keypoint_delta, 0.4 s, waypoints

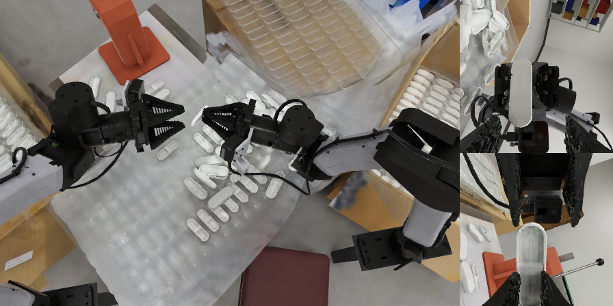R -45 647 313, -96 -5 27, 13 -94 30, 18. L -102 622 296, 94 20 27, 12 -95 28, 48. Camera 830, 0 94 34, 100 0 0

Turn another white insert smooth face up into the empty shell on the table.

R500500500501497501499505499 L518516511503501493498508488
